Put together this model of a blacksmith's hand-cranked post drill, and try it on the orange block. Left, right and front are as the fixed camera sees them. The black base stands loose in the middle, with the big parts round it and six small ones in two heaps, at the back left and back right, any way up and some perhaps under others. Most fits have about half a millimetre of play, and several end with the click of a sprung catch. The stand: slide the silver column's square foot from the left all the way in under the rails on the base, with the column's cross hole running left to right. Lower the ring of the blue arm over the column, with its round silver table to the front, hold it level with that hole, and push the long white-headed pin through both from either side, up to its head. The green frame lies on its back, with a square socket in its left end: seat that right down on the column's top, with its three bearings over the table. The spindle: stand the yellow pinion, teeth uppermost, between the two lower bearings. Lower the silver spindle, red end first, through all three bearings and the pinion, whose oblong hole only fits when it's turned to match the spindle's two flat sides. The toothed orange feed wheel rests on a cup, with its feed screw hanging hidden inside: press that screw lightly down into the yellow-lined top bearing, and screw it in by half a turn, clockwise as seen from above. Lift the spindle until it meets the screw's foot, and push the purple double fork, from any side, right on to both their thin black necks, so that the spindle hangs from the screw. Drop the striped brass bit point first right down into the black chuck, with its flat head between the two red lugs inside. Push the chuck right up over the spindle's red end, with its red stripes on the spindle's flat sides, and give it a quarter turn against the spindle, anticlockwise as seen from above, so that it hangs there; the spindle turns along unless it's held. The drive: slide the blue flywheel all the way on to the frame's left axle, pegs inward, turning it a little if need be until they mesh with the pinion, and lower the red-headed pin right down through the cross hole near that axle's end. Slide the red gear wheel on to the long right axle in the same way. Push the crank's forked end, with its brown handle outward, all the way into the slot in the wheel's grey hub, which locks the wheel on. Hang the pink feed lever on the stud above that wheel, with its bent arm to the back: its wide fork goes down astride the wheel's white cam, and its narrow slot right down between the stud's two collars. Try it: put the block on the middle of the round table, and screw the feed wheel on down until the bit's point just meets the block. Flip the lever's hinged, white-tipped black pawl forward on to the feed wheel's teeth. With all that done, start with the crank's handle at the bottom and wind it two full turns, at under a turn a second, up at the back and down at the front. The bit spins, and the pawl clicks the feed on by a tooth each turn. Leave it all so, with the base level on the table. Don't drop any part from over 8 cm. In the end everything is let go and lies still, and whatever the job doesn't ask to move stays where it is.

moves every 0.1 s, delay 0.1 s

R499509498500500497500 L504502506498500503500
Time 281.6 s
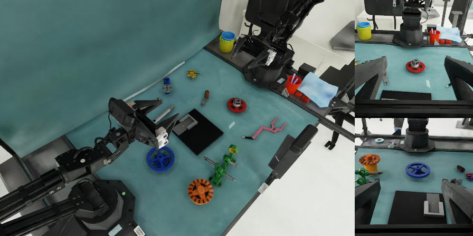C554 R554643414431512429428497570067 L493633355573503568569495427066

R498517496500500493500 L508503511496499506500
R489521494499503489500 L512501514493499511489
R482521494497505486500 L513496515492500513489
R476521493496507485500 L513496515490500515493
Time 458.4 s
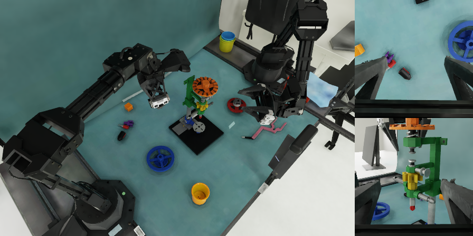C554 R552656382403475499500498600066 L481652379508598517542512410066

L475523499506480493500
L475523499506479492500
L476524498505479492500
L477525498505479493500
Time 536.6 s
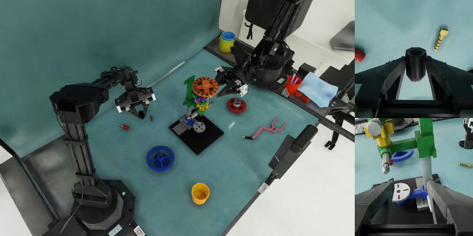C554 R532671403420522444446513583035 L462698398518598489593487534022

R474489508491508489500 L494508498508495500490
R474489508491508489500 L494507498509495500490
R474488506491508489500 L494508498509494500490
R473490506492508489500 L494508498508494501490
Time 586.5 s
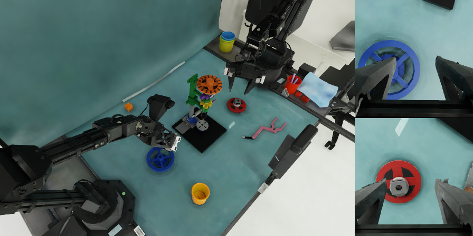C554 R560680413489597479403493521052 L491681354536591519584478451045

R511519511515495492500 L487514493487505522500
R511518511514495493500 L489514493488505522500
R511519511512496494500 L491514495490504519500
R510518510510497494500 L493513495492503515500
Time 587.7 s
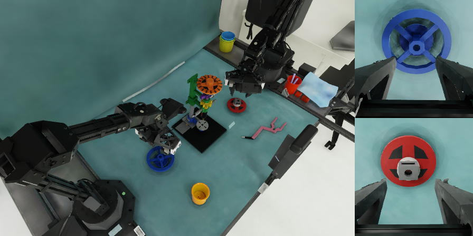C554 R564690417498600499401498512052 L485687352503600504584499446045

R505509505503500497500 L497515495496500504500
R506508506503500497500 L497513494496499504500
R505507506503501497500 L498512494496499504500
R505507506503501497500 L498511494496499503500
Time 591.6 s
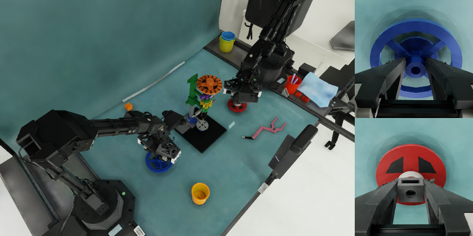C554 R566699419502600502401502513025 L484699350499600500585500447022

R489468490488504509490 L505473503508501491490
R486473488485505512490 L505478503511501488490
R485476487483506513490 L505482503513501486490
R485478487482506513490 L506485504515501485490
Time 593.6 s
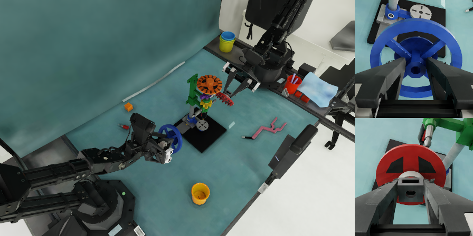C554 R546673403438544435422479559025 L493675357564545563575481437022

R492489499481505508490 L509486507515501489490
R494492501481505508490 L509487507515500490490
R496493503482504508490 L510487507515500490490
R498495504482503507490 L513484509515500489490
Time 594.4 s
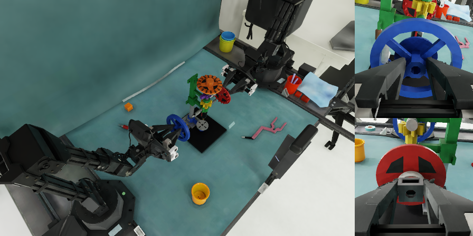C554 R543671404428507431430494572025 L500666362570507571571483431022

R500501502493501502490 L512490509508500495490
R498500499496500502490 L510493507505500497490
R497500496 L509496506503501499490
R496499493 L508498505
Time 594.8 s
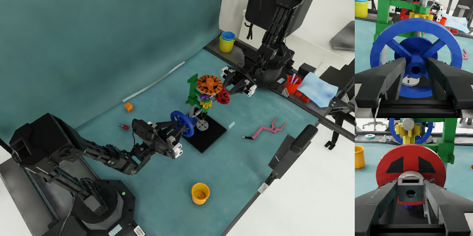C554 R543672404428504431431497572025 L503665365571501571570484430022

R494497492 L507497506
R494496490498499502490 L506498506
R494494489498498502490 L506498506
R495494492498499502490 L504497505
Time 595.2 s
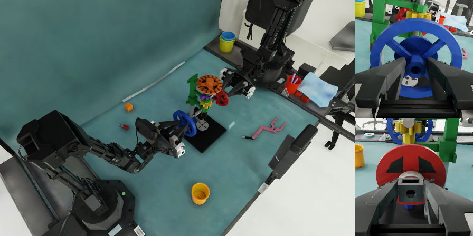C554 R541673402428503431431497572025 L505666366571501570569484430022

R497495494 L502496503
R498495496 L501496503
R498495497 L501495503
R499494496 L501495502
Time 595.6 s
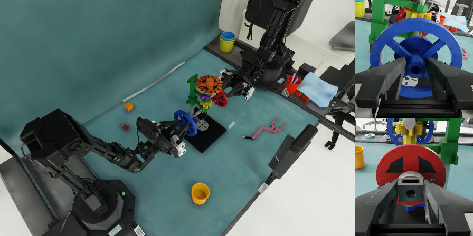C554 R541673401428503431431497572025 L506666366571501570569484430022

R499495496 L500497502
R499496497 L500498502
R500497498
hold
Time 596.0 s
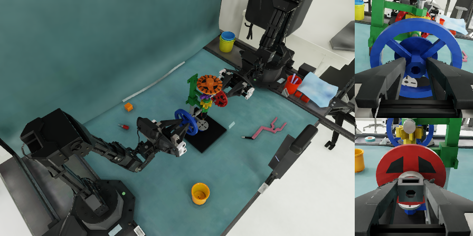C554 R540672401428501431431497572025 L506665366571500570569485429022

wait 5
L502501502
L504501504
L504501504499500501490
L504501504
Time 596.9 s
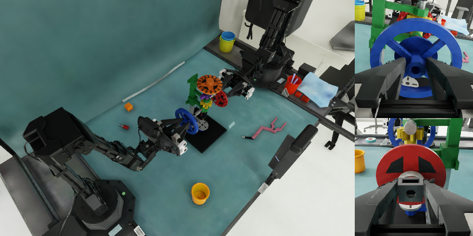C554 R540671401428501431431497572025 L507666368571500570570485430022

L505501505
L504500504
L505500505
L506500505
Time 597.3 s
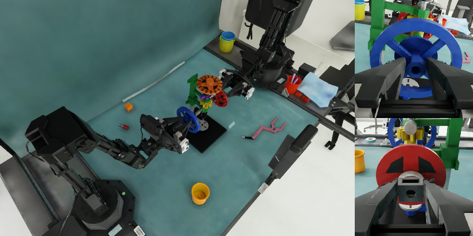C554 R540671401428501431431497572025 L508666369571501570570485430022

L505500505
L505500505
L506501505
L505501505
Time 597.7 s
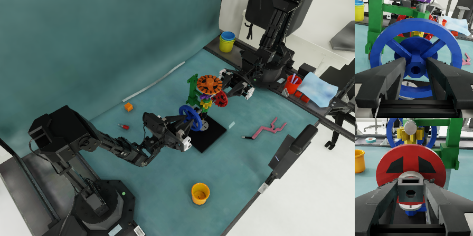C554 R540671401428501431431497572025 L510665371571500570569485430022

L505501504
L505501505
L504501504
L504501504
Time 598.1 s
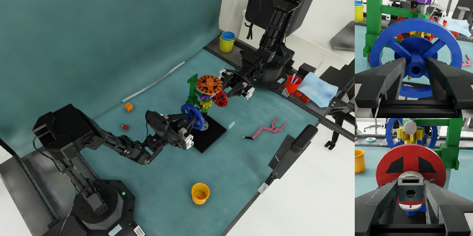C554 R540671401428501431431497572025 L512665372571500570570485430022

L505501504
L505501504
L505501504
L505501505
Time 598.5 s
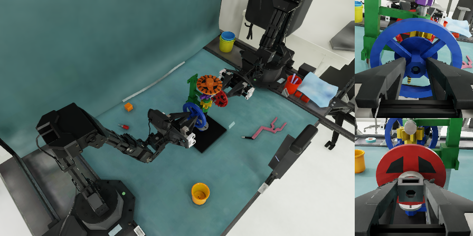C554 R540671401428501431431497572025 L514665374571500570570485430022

L505501504
L505500505
L505500505
L504501505
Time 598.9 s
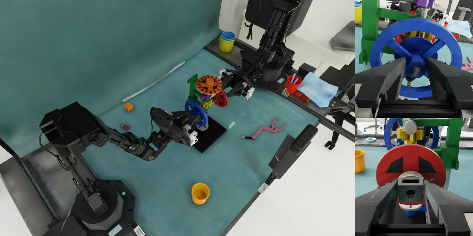C554 R540671401428501431431497572025 L516665376571500570570485430022

L504501504
L505500504
L504499504
L503499503500500500490
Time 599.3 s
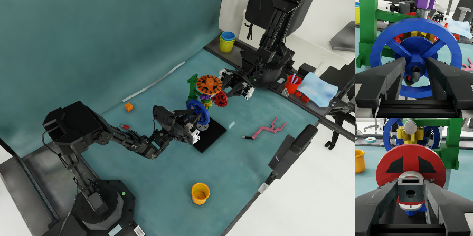C554 R540671401428501431431497572025 L517665377571500570570485430022

L502499502
hold
hold
L500500500
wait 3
R499499500501499502490
R498498499502499503490
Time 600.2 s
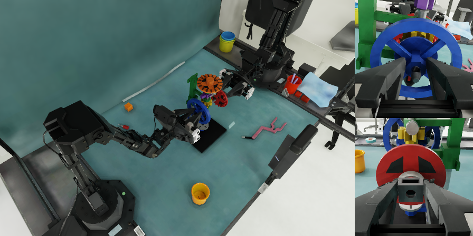C554 R541671400429501430430497571025 L517665378571500570570485430022

R496499499502499503490
R494500500502500503490
R494502501
R496501502
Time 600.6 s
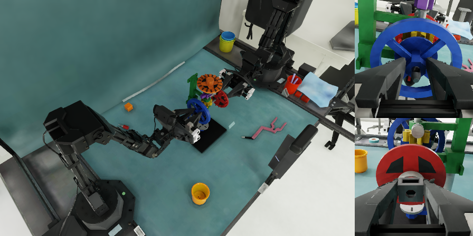C554 R540671399430500429429493570025 L517665378571500570570485430022

R497502503
R497502503
R497501503
R498501502
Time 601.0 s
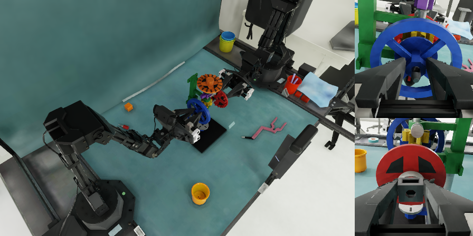C554 R540671400430500429429492570025 L517665378571500570570485430022

hold
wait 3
R497501500
R495501499
R496500499
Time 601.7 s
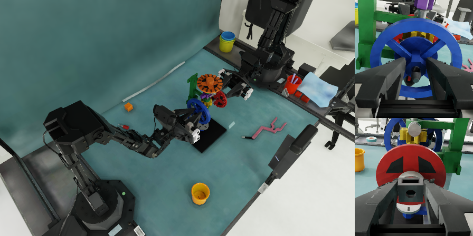C554 R539671400429500429430492571025 L517665378571500570570485430022

R498499499
hold
hold
hold
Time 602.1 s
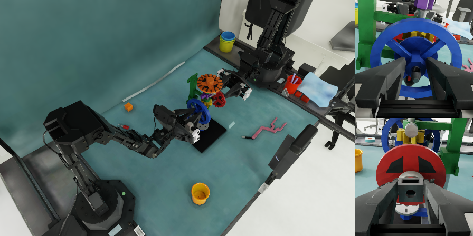C554 R538671400429500429430492571025 L517665378571500570570485430022

hold
R499501497
R497501494500499499490
R498501494
R497502494
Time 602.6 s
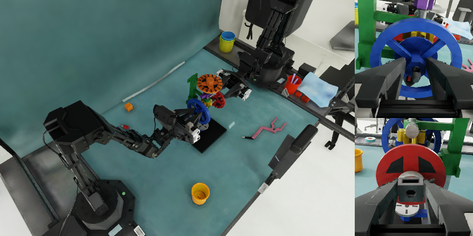C554 R537671399430501429429492570025 L517665378571500570570485430022

R497501494
R497501493
R496501493
R496502493
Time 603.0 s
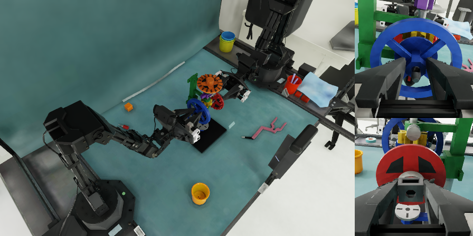C554 R536671397430500429429492570025 L517665378571500570569485430022

R497502495
R497501494
R496501494
R496502494
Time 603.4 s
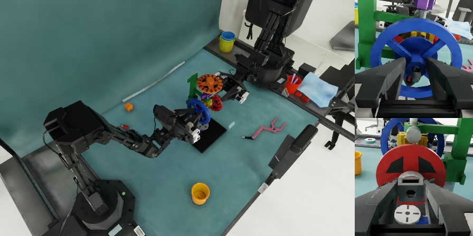C554 R534671395430500429429492570025 L517665378571500570569485430022

R496501494
R496501494
R497502495
R496500494
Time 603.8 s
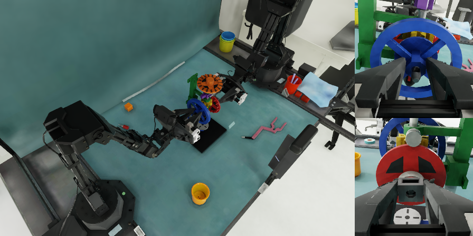C554 R532671393430500429429492570025 L517665378571500570569485430022

R496500494
R496501496
R497500497
R500500500
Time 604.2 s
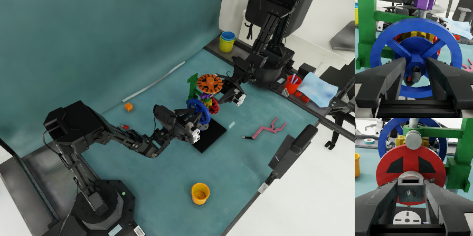C554 R531671392430501429429492570025 L517665378571500570569485430022

hold
R501500500
hold
R501500500500500500522 L500500500500500500525
R501500500500500500522 L500500500500500500525
R501500500500500500515 L499500500500500500518
hold
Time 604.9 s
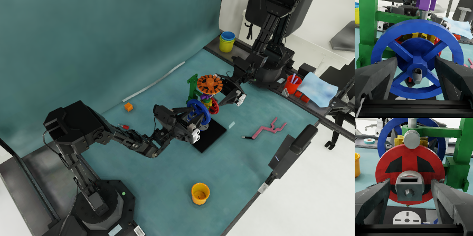C554 R531671392430501429429492570045 L517665378571500570570485430044

R509500508 L489500490
R518500516 L478501480
R520500521502500500500 L470500473498500499500
R520501522504500500500 L466500470497500499500
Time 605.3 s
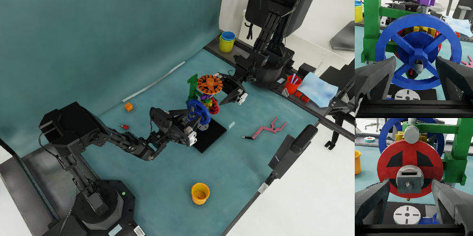C554 R535672396430502429429492570045 L512666373571501570570485430045

R513502515503500499500 L477500480
R510503516505501499500 L478499491492498497493
R511504519507502498500 L475498500485495495493
R508506522511503497500 L475494508482494493495
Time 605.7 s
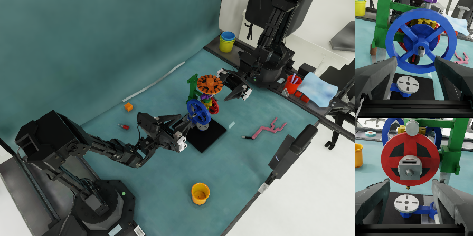C554 R539672401429506429429489570045 L504664370569504572570475433039

R505508521514503496500 L479492514482493493500
R499506518515503496500 L482495516482493495500
R496504515514503496500 L485496516482493495500
R496505514514503495500 L485498515482492496500
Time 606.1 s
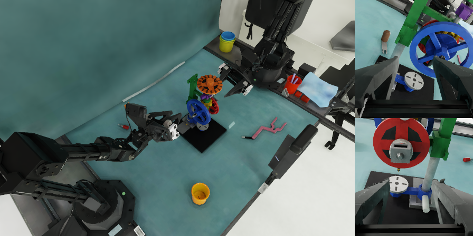C554 R539674407428521434431480570045 L496663375563517576573454449039

R495506513514503495500 L486498515482492497500
R495505513514502494500 L487499514482491498500
R494505513514502494500 L485500514482490499500
R493504513514502493500 L486501513482490500500
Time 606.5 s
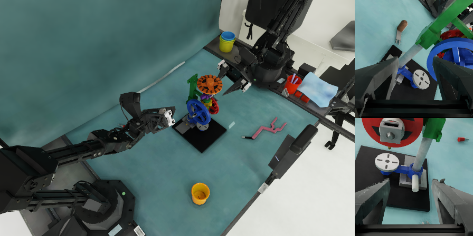C554 R539676412428537441431473567045 L491663380555533577576441471039

R493503512514502493500 L485501513482489500500
R493504511514502492500 L485504511482489501500
R493504510513501492500 L486507510482489502500
R493505510513501491500 L485507510483488502500
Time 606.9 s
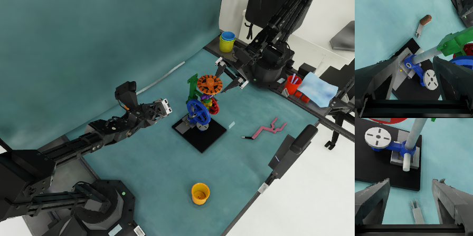C554 R538679417432554450429469563045 L485665384544551574578438497039

R493506511513501490500 L486506509483487502500
R494505510513500490500 L485507508484486503500
R494504509512500490500 L485508507485487505500
R494504509511500489500 L484508507486486505500
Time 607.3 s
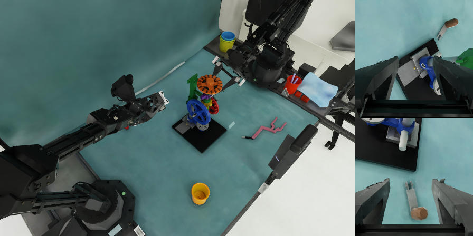C554 R537681421440570461425468557045 L480668386530567568577441524039

R494504508511500488500 L484508507486486505500
R494504508511500488500 L484508506486485506500
R495505508511499488500 L483510505486485507500
R495505508511498488500 L484510504487485508500
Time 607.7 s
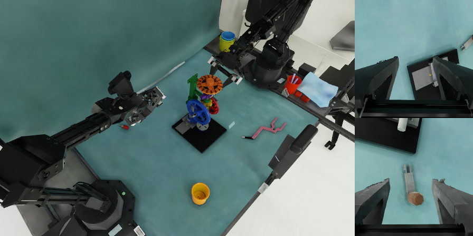C554 R536683424452583471420472552045 L474672388513580559573452548039

R495504508510499487500 L484511503488485508500
R494504507510499487500 L483511502488485509500
R495504508510499487500 L483511502489485509500
R495504507509499487500 L483512501489485510500
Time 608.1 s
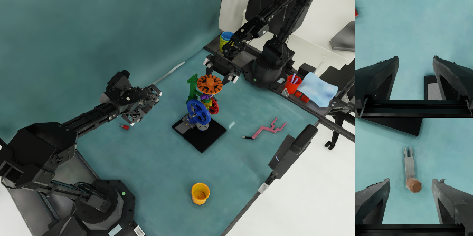C554 R535685427467592481415479548045 L467676388495588547565467569039

R495504507509498487500 L481514500489484511500
R495505507508498487500 L480515500490484512500
R495505507508499486500 L480516499491484513500
R496506506507499486500 L478518499492485513500
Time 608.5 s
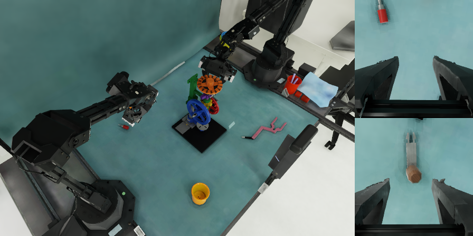C554 R534687430483598491411488544045 L461682388475591532552484584039

R496507506507499487500 L477520499492486514500
R496507505505499490500 L478522498493488513500
R497505503503499494500 L480520497494491510500
R497504502502499496500 L483516497496494508500
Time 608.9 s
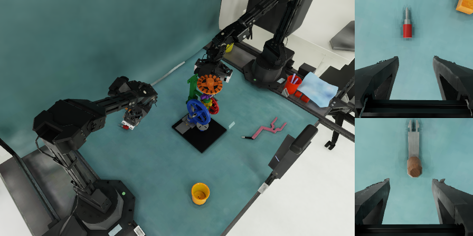C554 R534690432496600498410497543045 L454690387459589519539498592039

R497503501501499497500 L486513497497496507500
R497502501501499497500 L488510497497497506500
R497503501 L490509498498498504500
R498504501 L491508501
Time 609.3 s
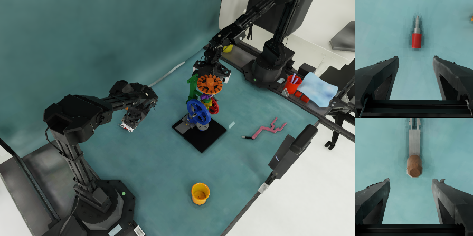C554 R534692432500600500409500542045 L451694387454587515535503593039

R497504501500500499500 L493507502
R497504501 L493507502500499501500
R498505501501500499500 L495506502
R497505501 L494506502
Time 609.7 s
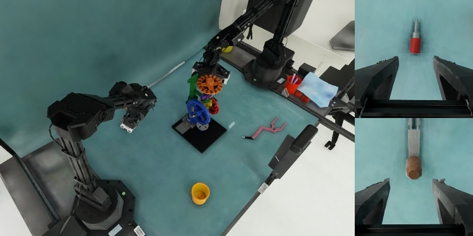C554 R534694433501600500409501542045 L449696388454587515535502594039

R498504500 L495504501
R498501500 L496502500
L497500499
L497499498
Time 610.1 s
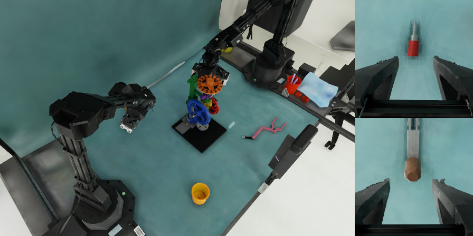C554 R533695433501600501409501542045 L449698389454587515534502594039

L498499498
R498499500 L497500498
L498500498
L499500498
hold
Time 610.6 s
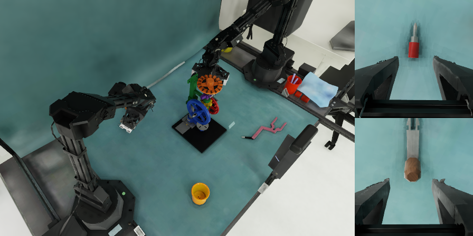C554 R533695433501600501409501542045 L448697389453587515534503594039

hold
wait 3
L499502501502501500500
L499505502
L499506503
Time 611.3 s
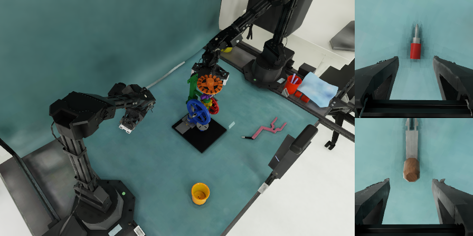C554 R533694433501600501409501542045 L448698388452587515535502594039

L499507503501502500500
L496509502
L497509501501501500500
L496508501
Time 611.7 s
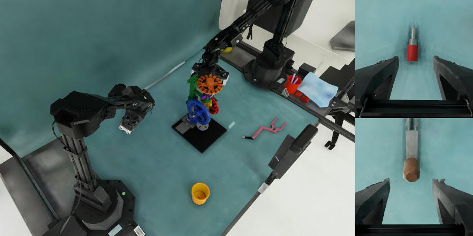C554 R533694433501600501409501542045 L447700389453586518536500593039

L496509500501501501500
L496508500
L497508501500502501500
L497509501
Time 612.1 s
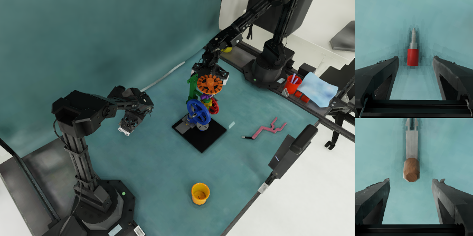C554 R533694433501600501409501542045 L446702390452586520538499593039

L496509500500501501500
L495508500
L496509501501501501500
L496508500
